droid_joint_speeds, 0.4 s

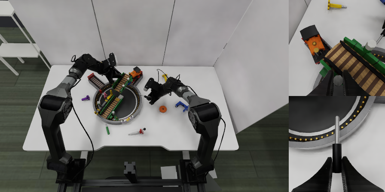R joints 18 114 -75 36 44 -69, 384 -83 90, 13 50 -86, 91 -41 -10, 11. L joints -11 118 -102 -41 59 80, 470 94 187, 23 -62 -75, -96 -29 -6, 11. Camera -106 -36 939, 51 -2 -86, 1 -100 3

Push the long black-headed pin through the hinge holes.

[0.31, 0.08, 0.00, 0.03, -0.20, 0.36, 1.00, 0.01, 0.33, -0.16, -0.03, -0.02, 0.09, 1.00]
